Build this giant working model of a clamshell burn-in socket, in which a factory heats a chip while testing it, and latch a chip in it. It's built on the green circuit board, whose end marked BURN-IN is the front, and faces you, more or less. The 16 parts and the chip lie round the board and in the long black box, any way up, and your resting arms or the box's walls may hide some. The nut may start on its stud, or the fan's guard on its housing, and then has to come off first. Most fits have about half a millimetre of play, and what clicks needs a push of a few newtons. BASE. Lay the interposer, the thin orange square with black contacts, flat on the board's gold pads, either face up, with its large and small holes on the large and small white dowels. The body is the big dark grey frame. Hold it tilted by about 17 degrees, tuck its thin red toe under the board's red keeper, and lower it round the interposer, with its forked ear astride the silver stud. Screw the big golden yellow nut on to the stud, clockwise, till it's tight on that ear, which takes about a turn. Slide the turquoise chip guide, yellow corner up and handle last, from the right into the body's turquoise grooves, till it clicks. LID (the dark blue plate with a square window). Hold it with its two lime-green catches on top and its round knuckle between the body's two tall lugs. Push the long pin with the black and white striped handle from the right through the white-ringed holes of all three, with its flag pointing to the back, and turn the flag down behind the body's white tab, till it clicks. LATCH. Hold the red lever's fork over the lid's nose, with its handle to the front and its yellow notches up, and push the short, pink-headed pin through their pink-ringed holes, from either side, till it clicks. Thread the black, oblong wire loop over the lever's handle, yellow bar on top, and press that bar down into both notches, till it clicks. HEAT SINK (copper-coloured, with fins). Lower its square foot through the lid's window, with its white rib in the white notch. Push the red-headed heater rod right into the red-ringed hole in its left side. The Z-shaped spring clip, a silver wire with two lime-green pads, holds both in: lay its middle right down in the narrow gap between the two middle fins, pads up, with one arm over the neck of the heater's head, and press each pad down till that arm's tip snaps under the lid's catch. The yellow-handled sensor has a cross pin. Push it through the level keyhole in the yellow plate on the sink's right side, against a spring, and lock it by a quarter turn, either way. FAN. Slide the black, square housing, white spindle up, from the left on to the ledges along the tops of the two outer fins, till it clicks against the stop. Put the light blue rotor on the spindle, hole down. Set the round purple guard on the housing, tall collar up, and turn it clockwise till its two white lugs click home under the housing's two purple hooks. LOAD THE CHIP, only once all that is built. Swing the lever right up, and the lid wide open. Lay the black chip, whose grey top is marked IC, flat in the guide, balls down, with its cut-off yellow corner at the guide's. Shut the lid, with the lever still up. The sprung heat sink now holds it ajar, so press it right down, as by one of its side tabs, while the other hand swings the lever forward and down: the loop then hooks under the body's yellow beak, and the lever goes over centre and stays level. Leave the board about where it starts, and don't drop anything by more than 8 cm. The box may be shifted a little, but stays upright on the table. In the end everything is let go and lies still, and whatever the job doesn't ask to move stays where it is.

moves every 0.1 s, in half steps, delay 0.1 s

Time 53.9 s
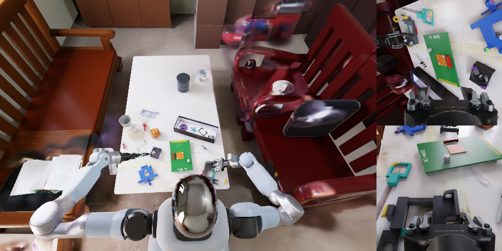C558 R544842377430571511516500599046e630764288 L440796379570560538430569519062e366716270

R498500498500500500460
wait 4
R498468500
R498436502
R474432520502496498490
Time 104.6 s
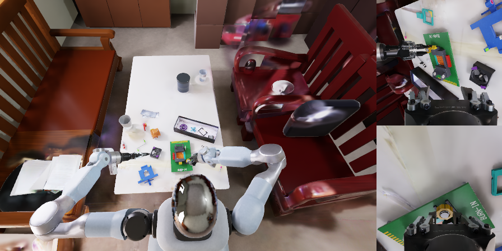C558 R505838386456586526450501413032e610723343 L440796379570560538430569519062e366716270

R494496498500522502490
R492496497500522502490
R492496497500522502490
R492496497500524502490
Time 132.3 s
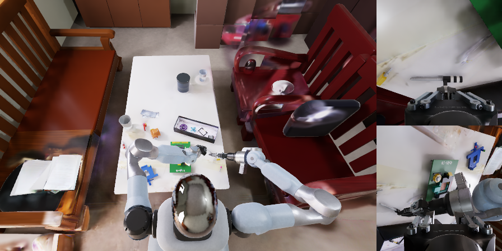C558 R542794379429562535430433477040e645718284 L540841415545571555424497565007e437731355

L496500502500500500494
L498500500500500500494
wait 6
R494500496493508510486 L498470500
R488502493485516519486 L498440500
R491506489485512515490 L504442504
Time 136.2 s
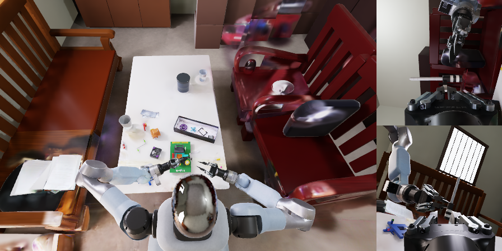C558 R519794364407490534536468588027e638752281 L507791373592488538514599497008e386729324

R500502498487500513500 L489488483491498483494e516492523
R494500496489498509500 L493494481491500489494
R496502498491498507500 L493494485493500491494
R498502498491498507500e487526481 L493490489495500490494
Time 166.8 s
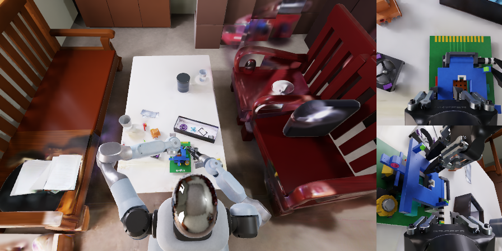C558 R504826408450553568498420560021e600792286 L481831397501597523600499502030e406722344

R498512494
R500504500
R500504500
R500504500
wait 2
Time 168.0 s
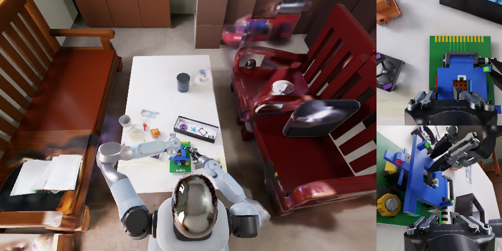C558 R503829408450552569498420559021e599793286 L481831397501597523600499502030e406722344

R498504506
R495504508
R493506510
R493504510500500502500
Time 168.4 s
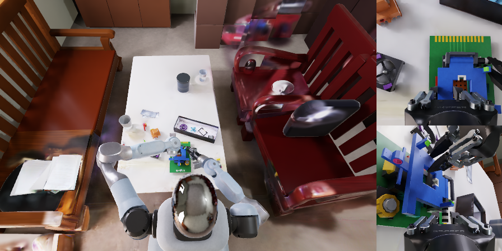C558 R502830410450552569498420559021e597793287 L481831397501597523600499502030e406722344

R496504506
R500502504500500500478
R500500502500500500478
R500498500500500500487
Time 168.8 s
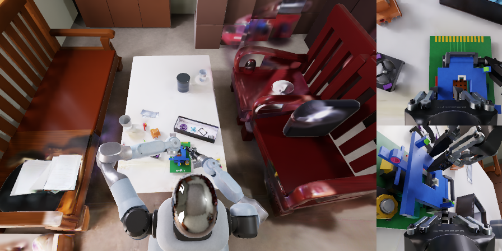C558 R501831411450552569498420560013e596793288 L481831397501597523600499502030e406722344

R500498500500500500488
R500498500500500500488
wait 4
R498500500486500501490
R498500500472500500490
R498498500468500500490
R498498500468500500490
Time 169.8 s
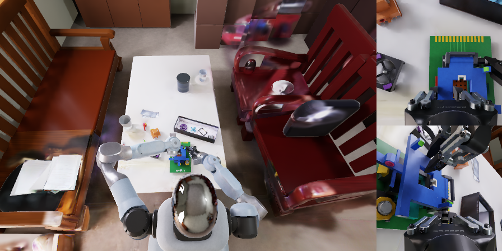C558 R501831411450563559498430572013e595793293 L481831397501597523600499502030e406722344

R498498500482498501490
hold
hold
hold
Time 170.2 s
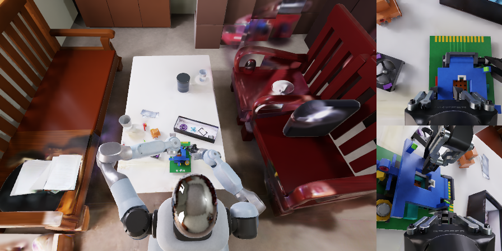C558 R501831411450568554497436577013e594792298 L481831397501597523600499502030e405722344

hold
R498500500500500500514 L500500500500500500514
R500500500500500500506 L500500500500500500510
L500500500500500500508
L506500496
R508494495 L506490494
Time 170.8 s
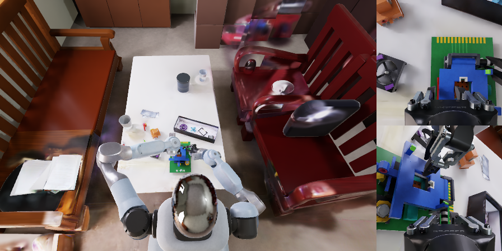C558 R501831410449567554497436577019e595792298 L480831398500597523600500503039e405722343

R513486489 L507480492
R528468474 L505450486
R539452459 L503426482
R526466474 L507446490
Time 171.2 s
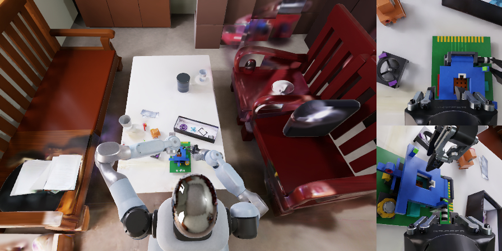C558 R505826407450568553497437577019e598791296 L480825395500597523600500503039e404720343

R507486490 L506480496e494502496
R500502498 L502500496e496512498
L504502496
L504500496
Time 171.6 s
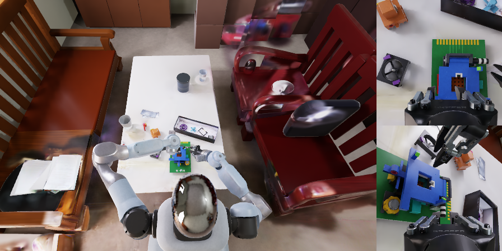C558 R506823404449567554497436577019e601790293 L481820395500597523600499502039e402718342

L502500496
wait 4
R519486487502494500500 L478498520502498500485
R536470475502488502500 L455496541506496500485
R544458473504488502500 L442492556508492503490
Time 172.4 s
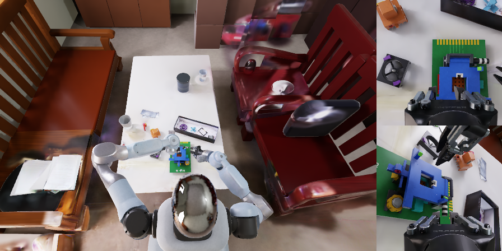C558 R509822402448567552495436577019e603789292 L479820397500597524600499502031e401718341

R527470482504492502500 L459494537506494502500
R526472480502490502500 L461496539506494500500e483508487
R534466473502488502500 L451500544506494500500e481510483
R546458473504488500500 L442502552508492501500
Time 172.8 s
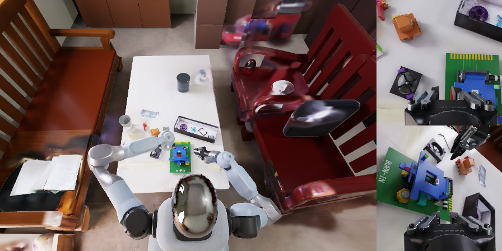C558 R516816398443566549491435576019e611784288 L469819405498596528600500506025e398718338

R528472480504490500500 L461502535506496500500
R527472482504490500500 L459504535504496500500
R534466473502488502500 L451508542506494500500
R546460473504488502500 L436508551508492503500
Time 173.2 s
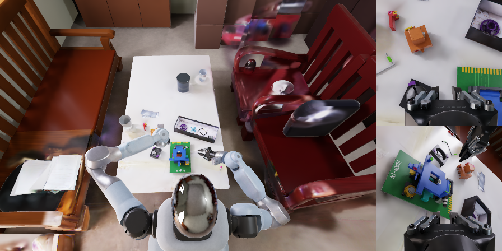C558 R524809392438564545485434574019e619778283 L459819415497594533600499510025e395719336

R528472480502490500500 L457508533504494502500
R528474480502490500500 L459508533504494500500
R534464473504488502500 L453512543506496500500
R546462473504488500500 L436514549506492502500e500490500
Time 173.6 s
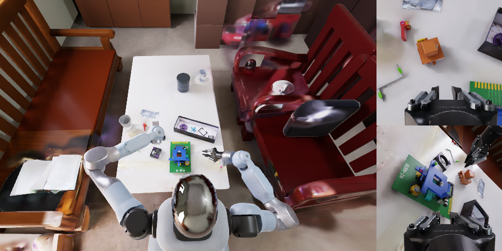C558 R530804388434563541480433572019e625772280 L452820422496593536599499512025e394719334

R528474480502492500500 L455510533504494502500e504486504
R530474480502492502500 L457506537506496502500
R534468471502486502500 L452508547508496501500
R546464473504486500500e524464476 L438516549508492503500
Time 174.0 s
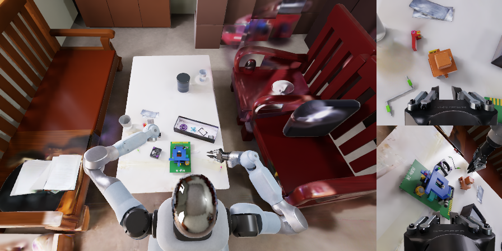C558 R537798382430562536476432569019e631765275 L443822430495592540599499515025e394719334

R531478484502492500500e513480483 L453514533504494502500
R514492495 L457514533504494502500e509494509
L455516543506496500500e513494513
L442516548506494502500
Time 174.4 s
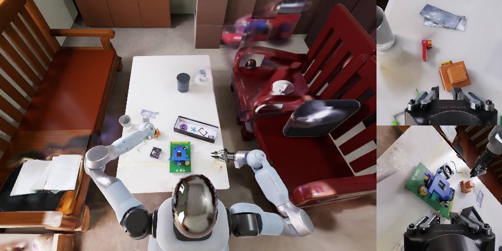C558 R542794380429561534473431567019e634761272 L434826438493590543598498519025e395720335

L453510537506494502500
L468514528504496502500
L470516524
L470514524504496502500
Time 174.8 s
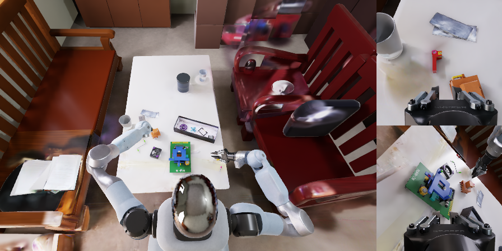C558 R542794380428561534473431567019e634761272 L427828444491588546598499522025e396720337

L472512520
L481512515e511492511
L485508513e511488511
L483500515504498502500
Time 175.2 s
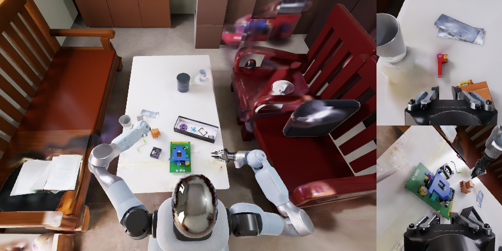C558 R542794380428561534473431567019e634761272 L422831447490588546597499523025e398721338

L487500513
L489502509
L489504509
L489506509
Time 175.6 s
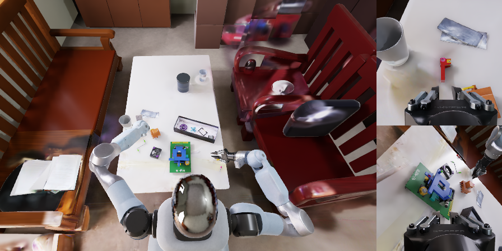C558 R542794380428561534473431567019e634761272 L420831450489587548597499524025e399721339

L492504505
L494502502e506490506
Le506488504
L498496506
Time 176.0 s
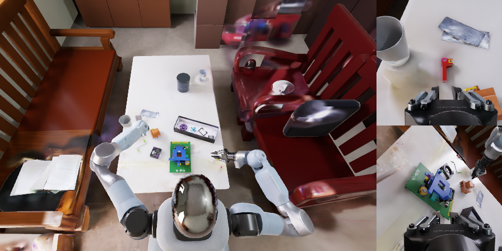C558 R542794380428561534473431567019e634761272 L419832450489587547597499524025e400721339

L498496506
L500496504
L500498504
hold
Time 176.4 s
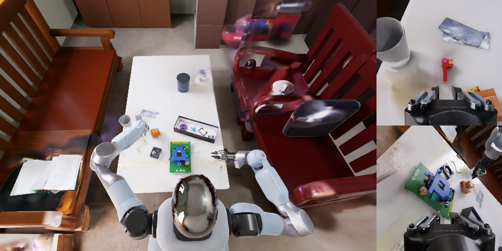C558 R542794380428561534473431567019e634761272 L419832450489587548597499524025e400720340

hold
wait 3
L497520512
L496536524502498500500
L493544519
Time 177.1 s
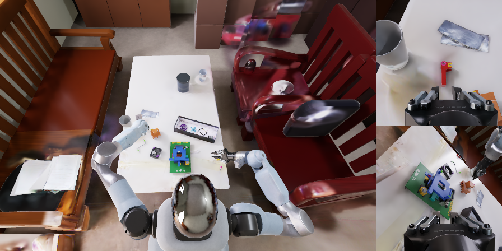C558 R542794380428561534473431567019e634761272 L419833453489587549597499524025e402721341

L491538513
L491528511
L493524510e523506514
L496522506e523502514
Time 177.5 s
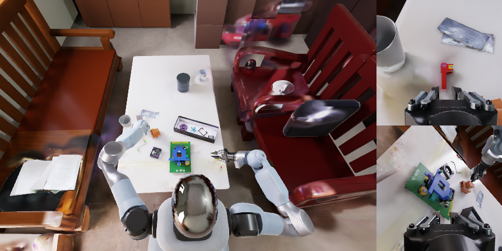C558 R542794380428561534473431567019e634761272 L419840456489587549597498525025e407726344

L492512505
L492508505
L496512504
L498518500
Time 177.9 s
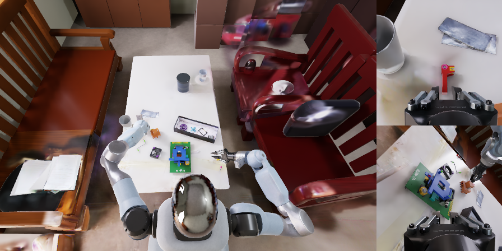C558 R542794380428561534473431567019e634761272 L418842458488586549597499525025e410726346

L498518500
L498516500e517498509
L498510498498500500475e513494509
L494500500500500502475
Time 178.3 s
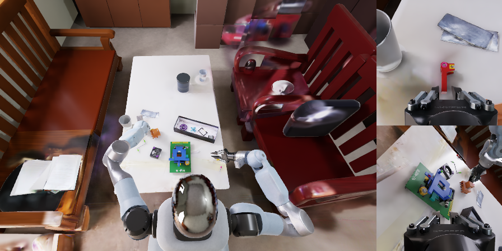C558 R542794380428561534473431567019e634761272 L418844458489587548597498525020e412727347

L496498502500498500485
L498502498500500500492
L498502498500500500492
L498502498500500500492
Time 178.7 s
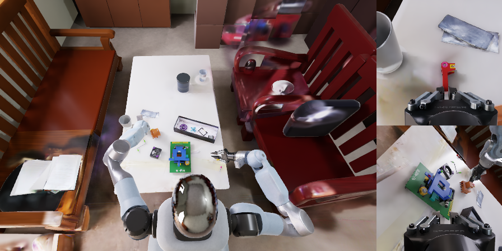C558 R542794380428561534473431567019e634760274 L418844459488587549597499525009e412726347

L500502498
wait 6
R510516503495492492500 L500472498
R518530503487484483500 L500442498
R519524511489490485500 L504438504
R517520511491490487500 L523448488501502488492
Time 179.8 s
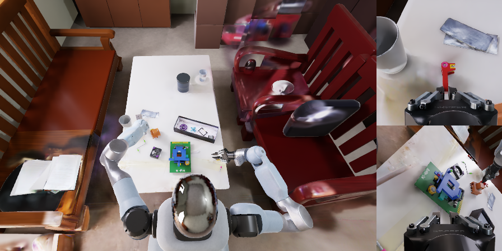C558 R544798379431568525463437568019e634760279 L417838458488587548597499526009e409723346

R517528507487488483500 L537454465500502480492
R519526511489488485500 L535450465502500480492
R519524511489488485500e500482554 L545456461502500478492
R519528509487488483500e502474556 L552464452500502474492
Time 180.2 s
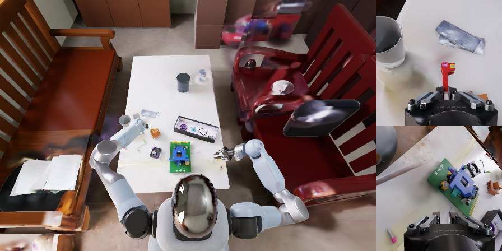C558 R547803380438578511449449569019e632760290 L423829450500587549596486526009e399715339

R521526510487488483500 L550468448500502474492
R517526509487486485500 L552470450502502474492
R517526509487486485500e488484557 L556472448502502472492
R517526509489488485500e494474554 L550474448500502472492
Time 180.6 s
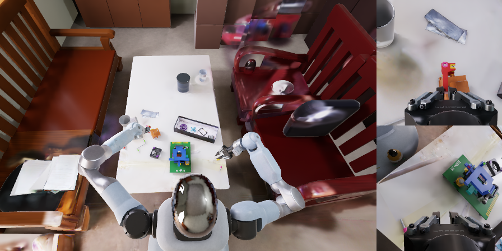C558 R551808380446584499437461567019e630758300 L431824441514586549592470526009e390713331

R521528508489488483500 L548474447500502474492
R517528507487486483500 L550474448502502474492e460514447
R515528509487486483500e497444562 L550478450502500474492e462520449
R521526510487486483500e497432562 L550484446500500472492
